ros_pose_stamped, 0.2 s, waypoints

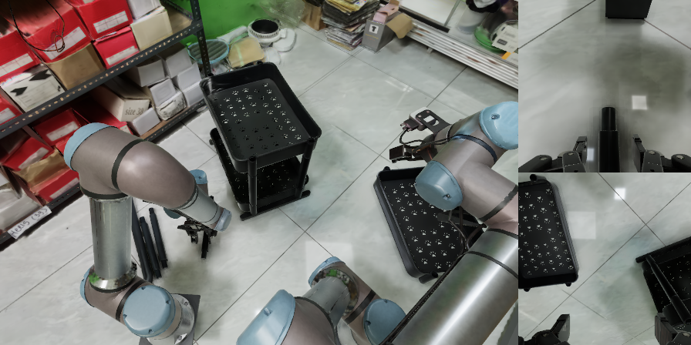R 375 -359 599, 45 1 -89, -2 100 0, 88. L 312 266 69, -43 -1 -90, -4 100 0, 49. Camera -97 14 1209, 55 3 -83, 6 -100 0
right_pose: {position: {x: 0.3752, y: -0.3594, z: 0.5990}, orientation: {x: -0.008, y: 0.973, z: 0.004, w: 0.230}}
right_gripper: {position: 0.0876}
left_pose: {position: {x: 0.3124, y: 0.2657, z: 0.0693}, orientation: {x: 0.019, y: -0.975, z: 0.002, w: 0.220}}
left_gripper: {position: 0.0488}

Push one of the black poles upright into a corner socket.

left_pose: {position: {x: 0.3370, y: 0.2674, z: 0.0702}, orientation: {x: 0.019, y: -0.980, z: 0.002, w: 0.199}}
